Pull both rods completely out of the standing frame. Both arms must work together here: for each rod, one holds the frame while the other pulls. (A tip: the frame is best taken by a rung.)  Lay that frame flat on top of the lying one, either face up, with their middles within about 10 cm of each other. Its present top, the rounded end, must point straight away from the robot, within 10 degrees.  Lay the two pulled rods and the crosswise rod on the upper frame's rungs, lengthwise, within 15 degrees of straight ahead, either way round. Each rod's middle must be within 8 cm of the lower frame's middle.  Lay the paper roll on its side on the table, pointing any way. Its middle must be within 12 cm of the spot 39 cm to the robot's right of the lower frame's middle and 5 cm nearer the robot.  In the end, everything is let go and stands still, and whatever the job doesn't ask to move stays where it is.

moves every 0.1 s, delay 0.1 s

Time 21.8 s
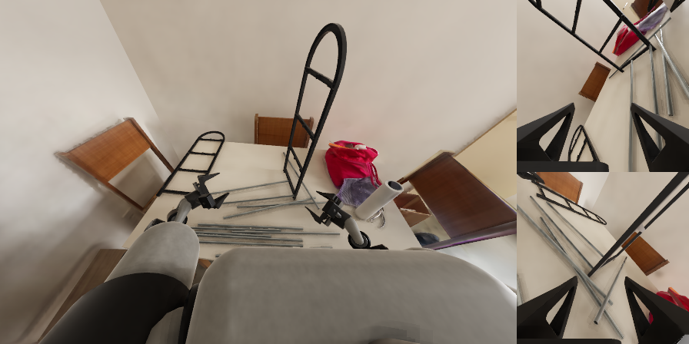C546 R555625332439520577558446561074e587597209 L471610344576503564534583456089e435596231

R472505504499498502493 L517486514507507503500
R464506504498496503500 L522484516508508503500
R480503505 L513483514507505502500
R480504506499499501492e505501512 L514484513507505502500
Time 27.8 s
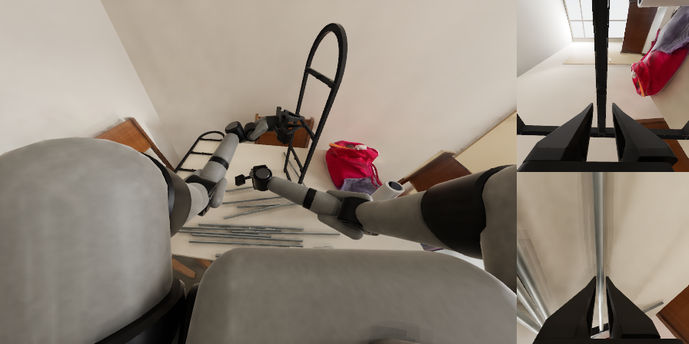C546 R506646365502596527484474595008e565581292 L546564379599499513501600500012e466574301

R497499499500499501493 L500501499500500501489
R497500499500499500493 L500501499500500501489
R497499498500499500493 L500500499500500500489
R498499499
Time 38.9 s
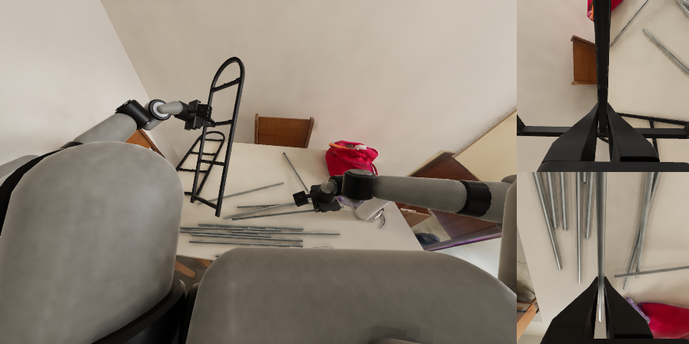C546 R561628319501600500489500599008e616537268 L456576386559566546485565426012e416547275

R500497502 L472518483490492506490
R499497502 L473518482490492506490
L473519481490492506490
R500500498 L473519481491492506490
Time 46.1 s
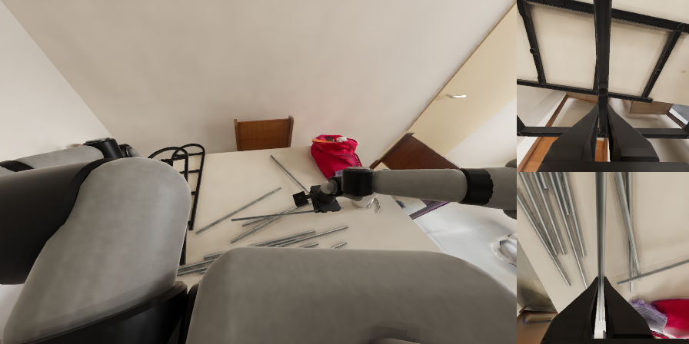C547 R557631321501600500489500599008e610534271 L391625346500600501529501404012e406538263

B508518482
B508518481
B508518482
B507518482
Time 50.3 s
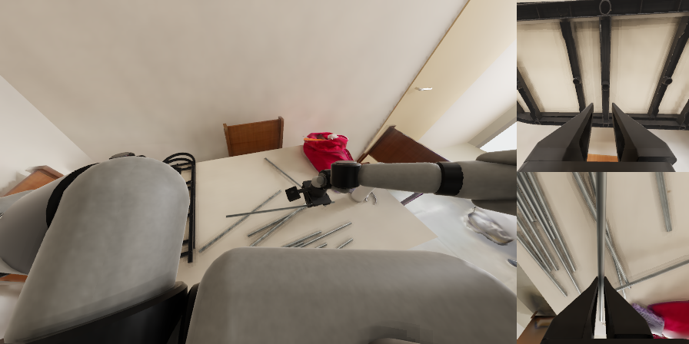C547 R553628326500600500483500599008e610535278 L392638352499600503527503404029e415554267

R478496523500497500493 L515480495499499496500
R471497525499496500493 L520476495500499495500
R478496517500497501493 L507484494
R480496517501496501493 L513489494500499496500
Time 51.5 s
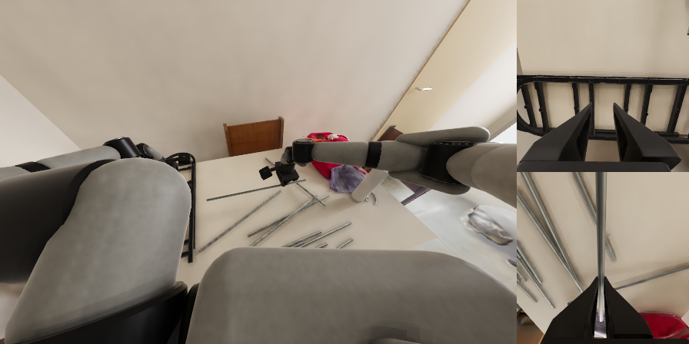C547 R529626350499600499473500596008e590542296 L421623348524597508530501405033e411538260

R477496522500496500493 L525489497502498494500
R470495528501495500493 L534486496502499492500
R477496515501496501493 L519490498501499495500
R478497514500496500493 L517491497501498496500
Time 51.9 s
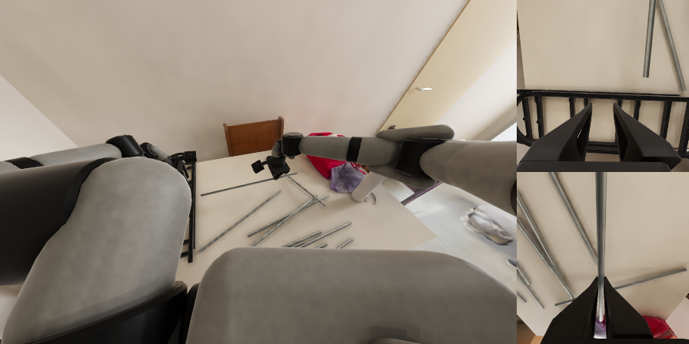C547 R521626358500600499469501595008e581544301 L431618347532594511531501405033e411534259

R478497521500496500493 L525489496502498493500
R470496527501495500493 L534486496502499491500
R476497514500496501493 L519490498502499495500
R488500502 L520490498502499495506
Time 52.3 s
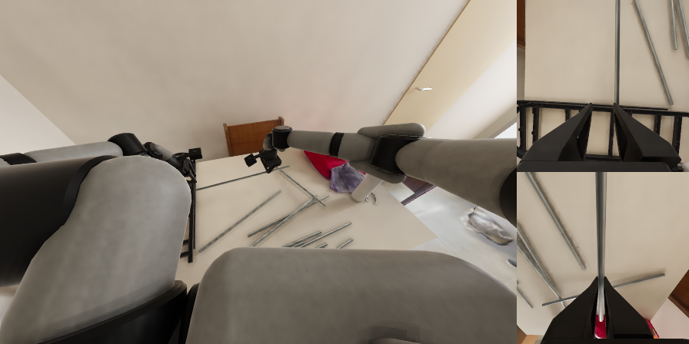C547 R513624367500600500465500594008e573545304 L441615346540590515534500406033e411531258

R499501498 L526489497502499494506
L531487497502499493500
L521491498501499495500
L514499499501499497500
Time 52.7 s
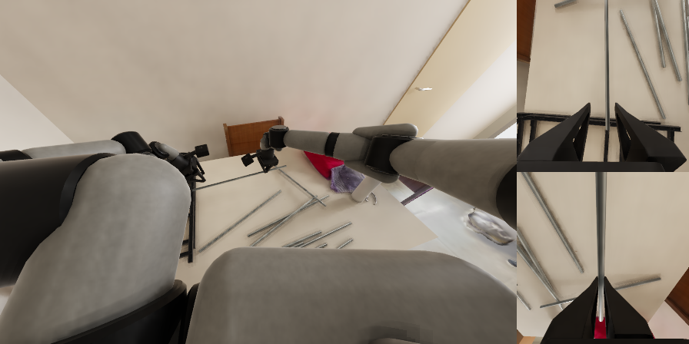C547 R513625367500600499465500594008e571545304 L451611345548586518535500406038e411529257

L513505500
L514507500500499498500
L513506501
L509506500499500498500
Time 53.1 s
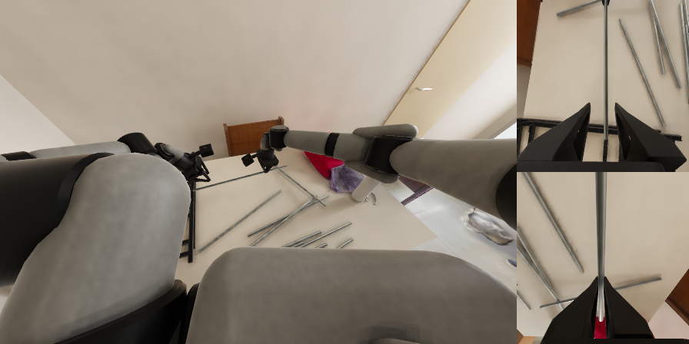C547 R513625367500600499465500594008e571545304 L455611346549585520536501407038e411530258

L508505499
L507505499
L507506499500500499500
L507506499
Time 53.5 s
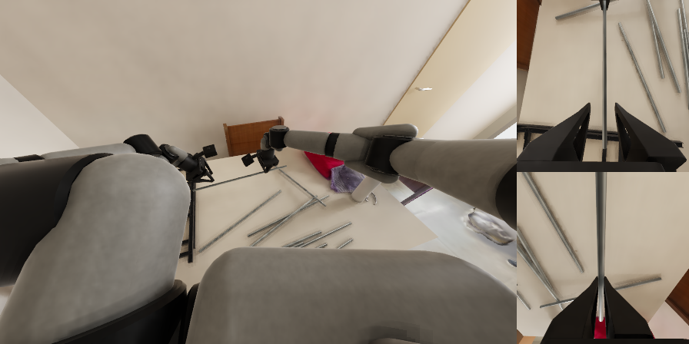C547 R513625367500600499465500594008e571545304 L458613347550584520536500407038e411533259

L505505498
L504502499
hold
hold
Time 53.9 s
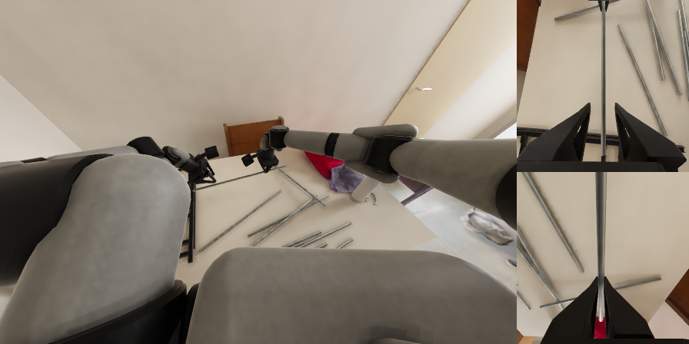C547 R513625367500600499465500594008e571545304 L459614346551584520536500407038e411534259

hold
hold
L506511501500500500496
L513521504
L515523503
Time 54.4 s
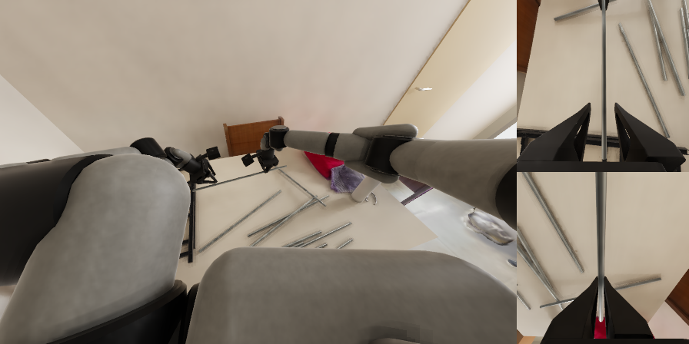C547 R513625367500600499465500594008e571545304 L462617347551584520535501406035e412537260

L510518502
L506513503
L506513504
L505508502499500500465
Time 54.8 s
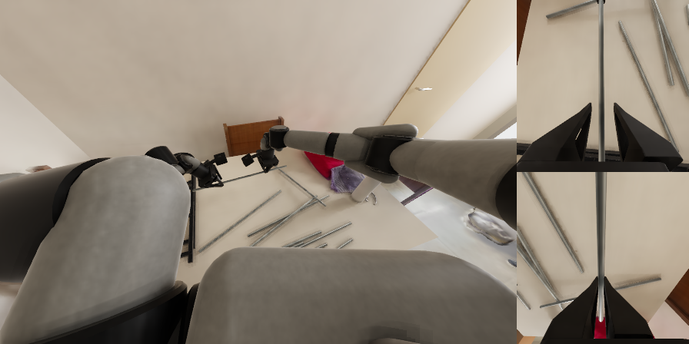C547 R513625367500600499465500594008e571545304 L466623348551583520535501406035e412544262

L501504500499500500465
L498500500499500500480
R500499502 L498500500500500500492
R500499502 L498500499499500500492
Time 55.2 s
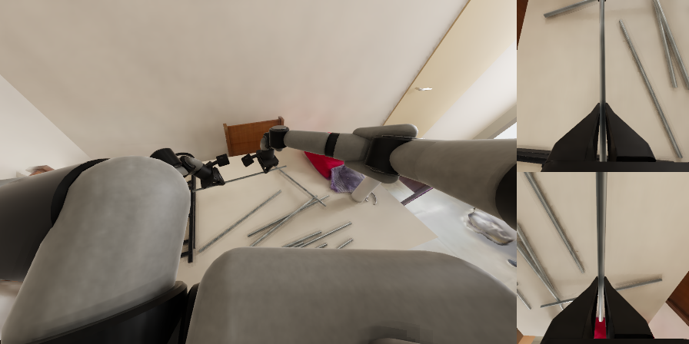C547 R513625366500600499464501593008e571545304 L467624348551583520535500406008e413546263

L498500500500500500492
R500499501501500500528
R500499501501500500528
R500499501500500500523
R500500500500500500505
L501498500
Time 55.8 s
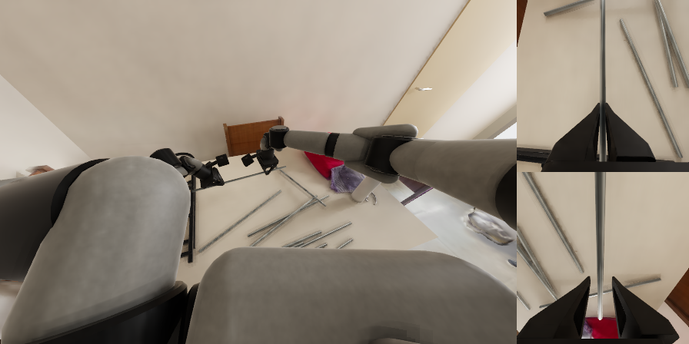C547 R513624367499600500464500593034e572545304 L466625348551584519535500406008e413546263

L501498500
hold
R502485499
R505470498
R507463499
R512477499499508503500 L492501498499493499492
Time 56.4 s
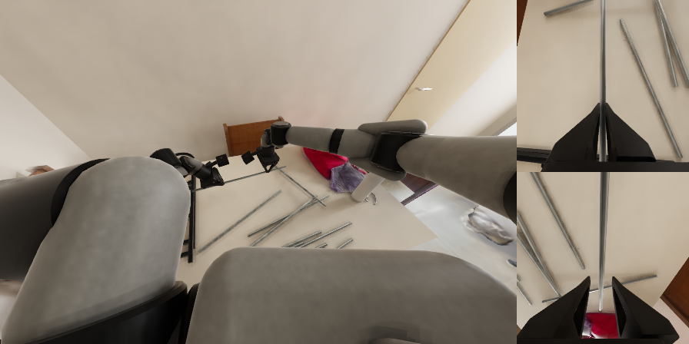C547 R514616367500600501462499593034e575542303 L466625348551584519535500406008e413545262

R516492496499515507500 L483502497498485497492
R522505493499519508500 L475505497498480497492
R526511491498519508500 L475505496498480498492
R526512491498518509500 L475505496498480498492
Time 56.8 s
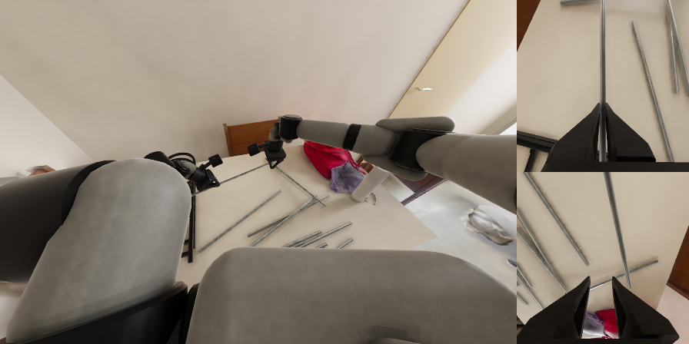C547 R519614366491600502481496598034e581541301 L460626347551582527553496415008e412542260

R526511492499518509500 L476504496498481498492
R527513491498518509500 L477506494498481497492
R527514490498518509500 L476505495498480497492
R527513490498519508500 L474505495498480497492
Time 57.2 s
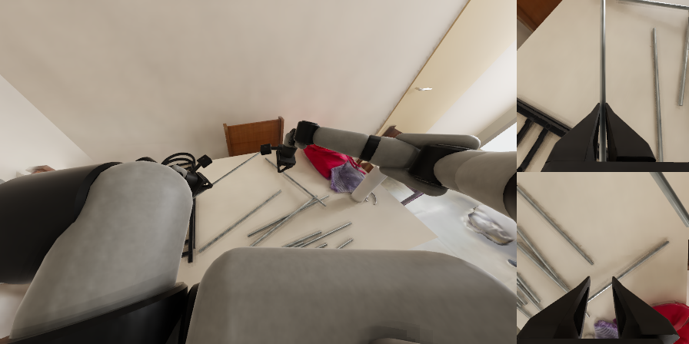C547 R530618364478597507509495599034e593548295 L451627346545580539575490435008e411537258

R526513489498518508500 L475505496498480498492
R525513489498518509500 L475505496498481498492
R526514489498518509500 L476505495498481497492
R527515488498518508500 L474505495498480497492
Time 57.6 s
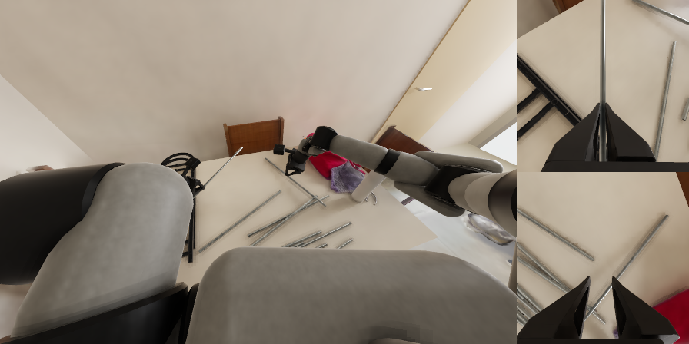C547 R540621362469594515534497594034e602555287 L442628345538579548589484457008e411534256

R526515488498518508500 L474505495497480498492
R525515488498518509500 L475505495497480498492
R525515487497517509500 L475504495498481497492
R524516486497517508500 L475504495498481497492
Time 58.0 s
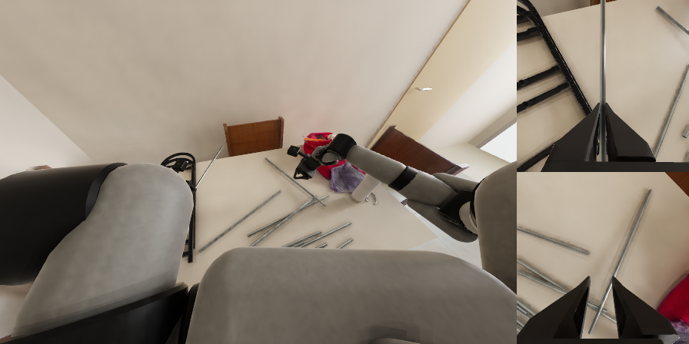C547 R550624360462589524556502583034e608564277 L433630343528579554596478482008e411533255

R524516487497517508500 L474504495498480498492
R522515487498517509500 L476505495498480498492
R521515487498517509500 L477505495498480497492
R516520488498513508500 L479505496497482497492
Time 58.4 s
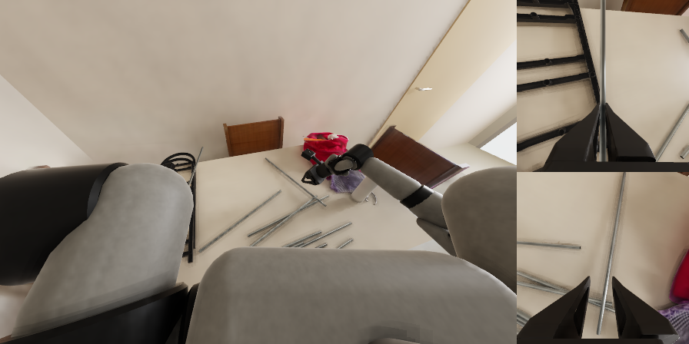C547 R559628358460586533572508569034e612571269 L425632342518579558596474506008e411532255

R511523489497509506500 L484506496497484498492
R507518492498506504500e497515486 L489505497498488499492
R503509496499503503500e497510492 L495509497499494499492
R498503498 L496512498
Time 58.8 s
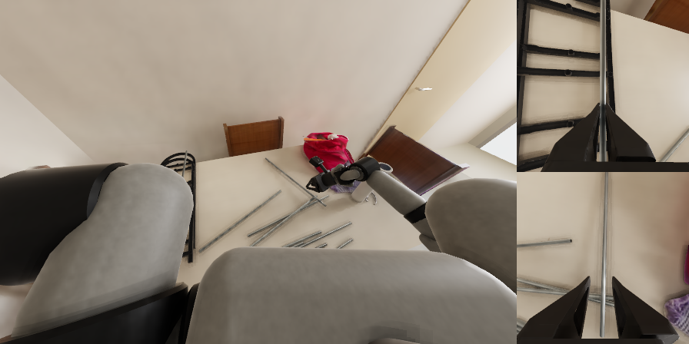C547 R565635355459584536580514558034e612577262 L419634341509580559593472525008e411533255

R496499499 L497512498
R497499500 L499510498
R497499500 L499508500
R498499500 L499508500
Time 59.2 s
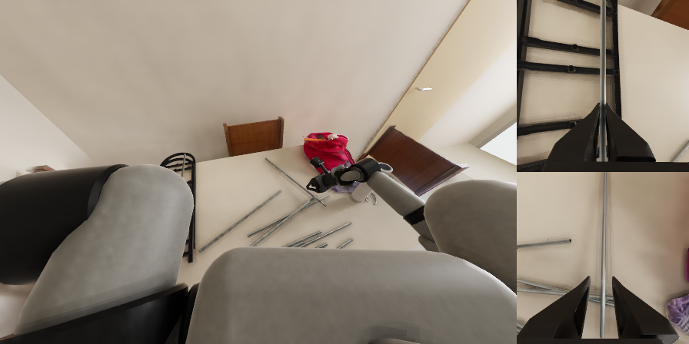C547 R564635355458584535580515559034e612578261 L417638340508581558592472527008e411536255

L500508501
L500506502
L500502502
hold
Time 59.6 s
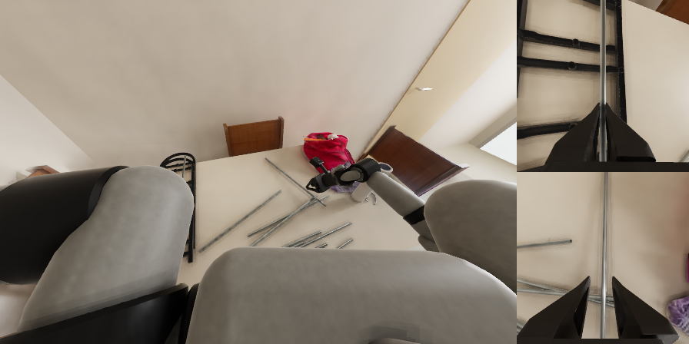C547 R564635355458584535580515559034e612578261 L417641340508581558592472527008e411537255

L500498502
L500499502
L500499502
L500499502
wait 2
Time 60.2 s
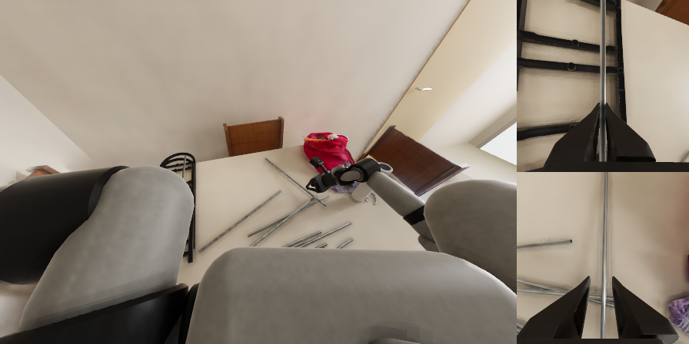C547 R564635355458583535579515559034e611579262 L417641340508581558592472526008e411538255

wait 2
R497511505
R494523511501501500500
R492525511 L500503500
R492517509 L500507500
R494509509501500500496 L500509499
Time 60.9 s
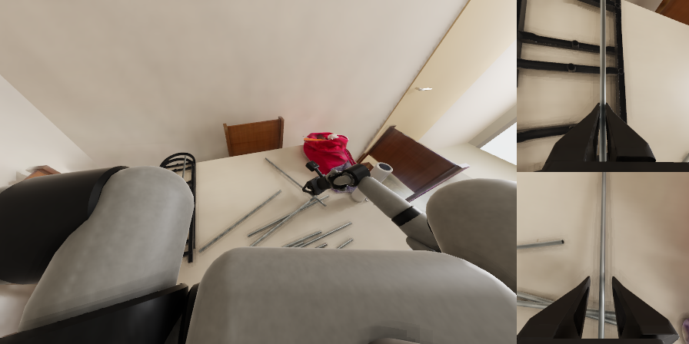C547 R562644357458583536580515558034e608581263 L417642340508581558592472526008e411538256

R496508509 L501510499
R497505505500500500467 L501505500500500500514
R499501502499500500470 L501504497499500500513
R501498502500500500484 L501504496499500500512
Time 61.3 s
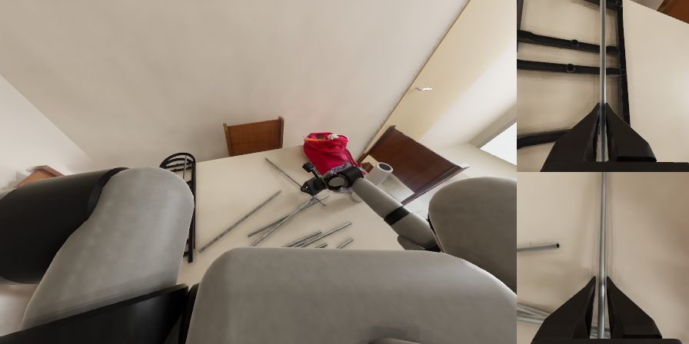C547 R560647359458583536580515558009e606583265 L417644341508581559592472526019e411541256

R502499502500501500493 L500502497
R502500501500501500493 L500501498
R501500500500500500493 L500501498
hold
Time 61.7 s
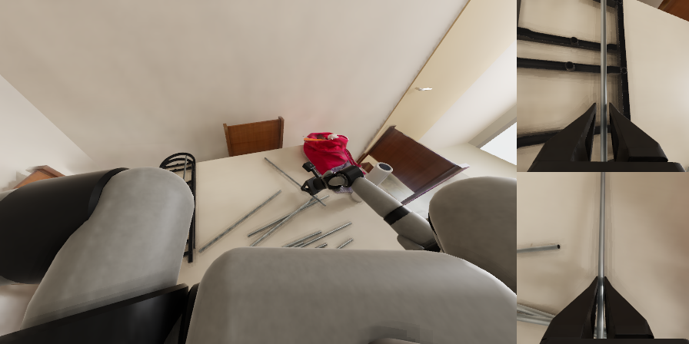C547 R560647360458583536580515558008e606582266 L417644341508581559592472526020e411539255

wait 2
R500485500 L502482496
R500471500 L503463493
R493465502500498500493 L505456497501503501500
R489469503501496499493 L505457505502505503500
R482479502501489499493 L511472503502512503500
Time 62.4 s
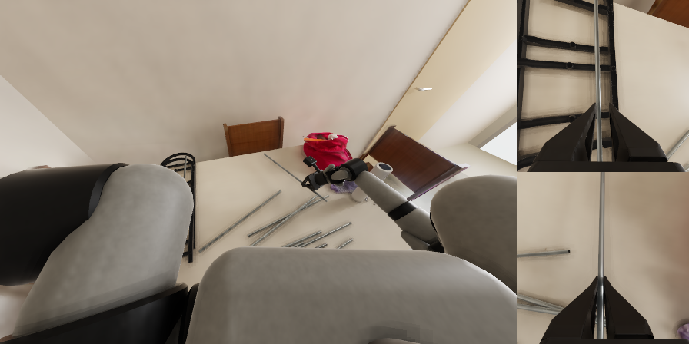C547 R558636361457582537578514561009e607579267 L419631339509580559594473522020e411530254

R478486500502482500493 L514484499501517503500
R479491502503480499493 L513488499501519503505
R481490506504481499493 L516487501501520503505
R476490507503481499493 L517486504501520504505
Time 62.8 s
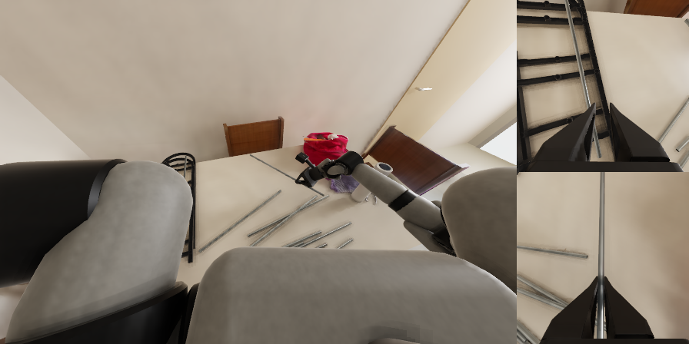C547 R548633360448582525560514579009e607573273 L425627338521580556597476498024e412525253

R474490506503481499493 L517485506502520504500
R470489506504480500493 L518486505502520503500
R470489506504480501493 L518487504501519503500
R472491505503480500493 L518487504501519504500
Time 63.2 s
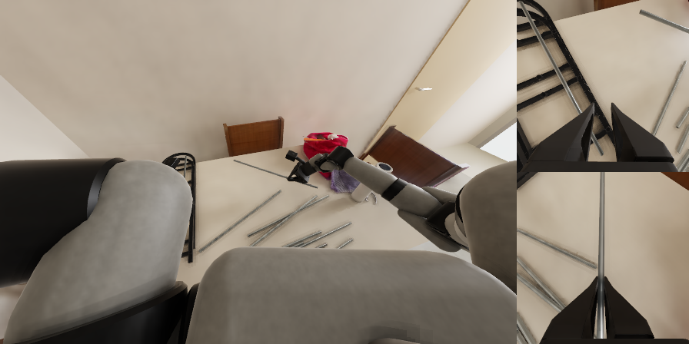C547 R537630362443581513536511593009e604569280 L432623340532580551594481471026e412523253

R471491505503480500493 L518486505502520504500
R470490505504480501493 L518487504502520504506
R469490505504480501493 L518487504502519504506
R470491504503480500493 L518487504501519503505
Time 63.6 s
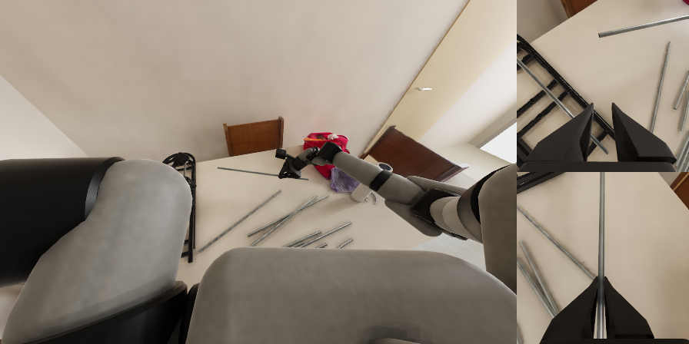C547 R526628363440580500509507599009e598567287 L439619341540581544583488446031e412523253

R469491504503480500493 L519487504501519503500
R469490504504480500493 L519487504502520504500
R469491503503480500493 L520487504502520504500
R469492503503480501493 L518487504502519503500
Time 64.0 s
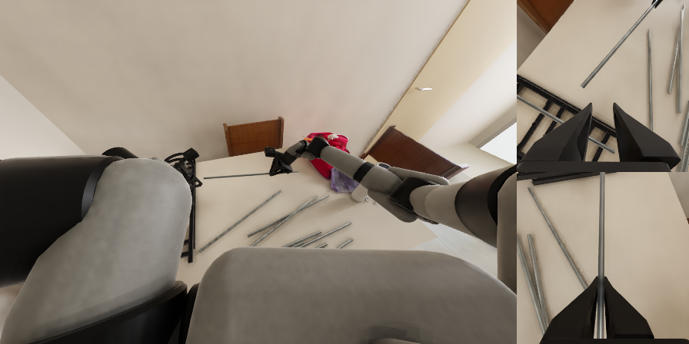C547 R515626364442580486481503598009e589566293 L446614342547582534566493425033e412524254

R469491503503481501493 L517488504502518503500
R479493501502488500493 L511492503501512502500
R491493503501496500493 L512493503501512502506
R499496502 L513493503501516503506
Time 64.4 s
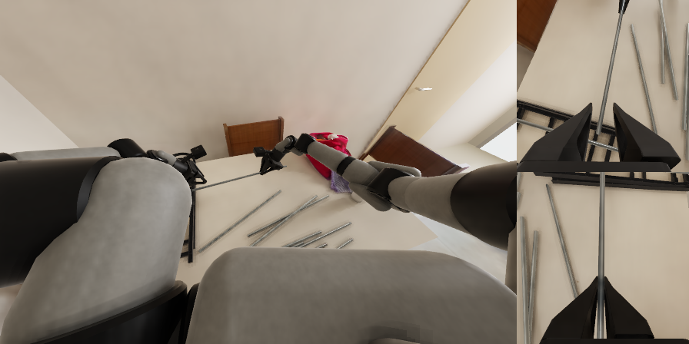C547 R506624364444580478464501593009e581565298 L451612343550583525550496413035e411526255

R502500502 L515497505502513502500
L513503504501506501500
L511505503
L509504502499502500500
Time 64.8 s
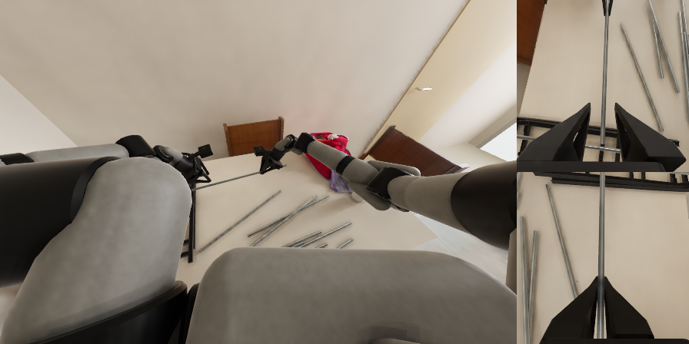C547 R507624364445580478464501593009e580565298 L455612345551584521539499408038e411530257

L507502503
L506502503500501501500
L505503502500501501500
L505503502
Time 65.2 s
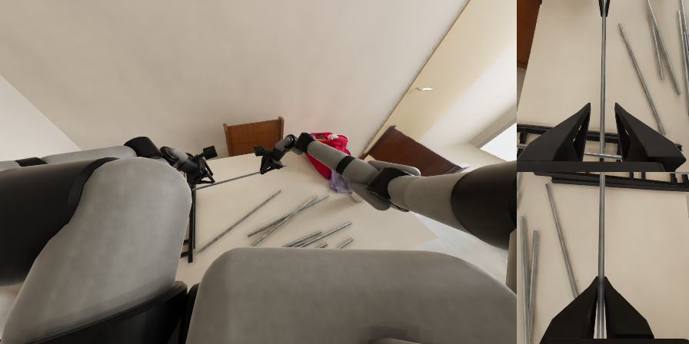C547 R507624365445580478464501593009e580565298 L458614346551584520537499407038e411533258

L503501502
L501499502
Re501494501 L499498501
Re501494501 L499498501
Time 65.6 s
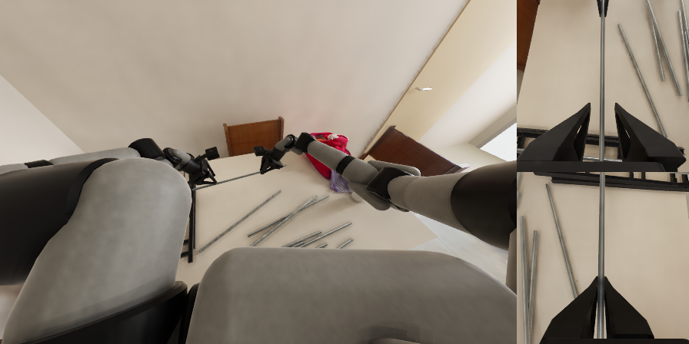C547 R507624365445581478464501593009e580565298 L459615346551584520537499407038e411535259

R499498500 L498498501
R498499499 L498498501
hold
hold
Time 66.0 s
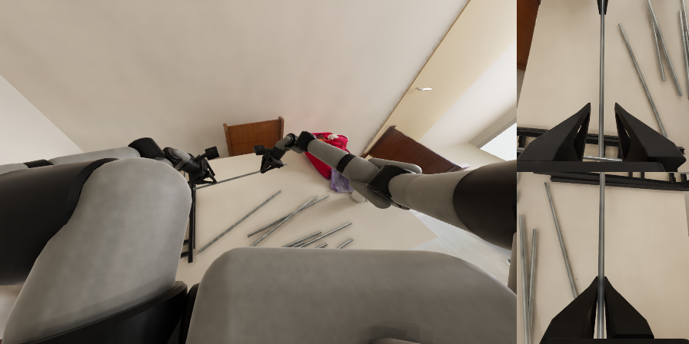C547 R507624366445581478464501593009e580564299 L459614346551584520537499407038e411535259

hold
hold
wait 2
L506507502500501500500
L509514504
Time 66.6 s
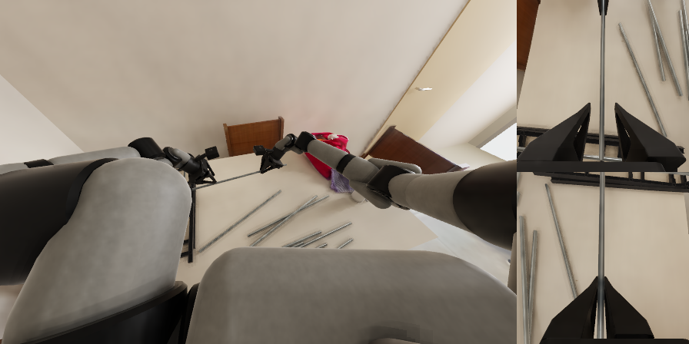C547 R507624365445581478464501593009e580564299 L459615347550584520536500407038e411536259

L512517504
L506511502
L505509501
L505509501
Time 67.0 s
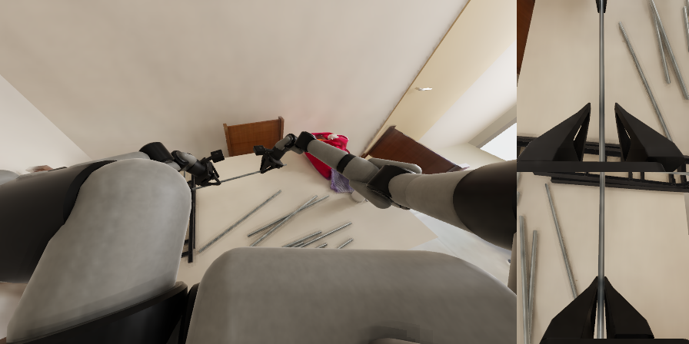C547 R507624365445581478464501593009e580564299 L463619348551584519535500406038e412542261

L505510501
L503507500
L503507499
L503508499
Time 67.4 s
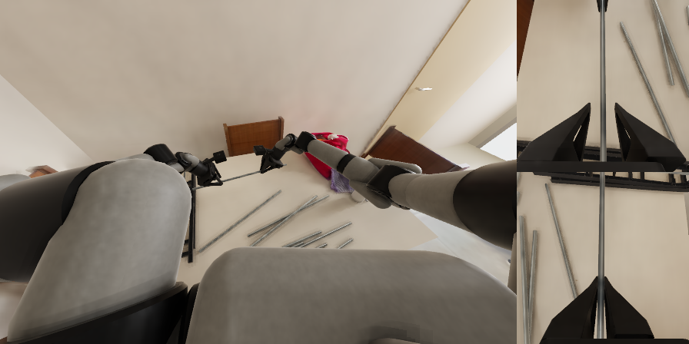C547 R507624365445581478464501593009e580563299 L464621349551584520535501406038e412545262

L504510500
L504511500
L504508499
L502505498499500499462
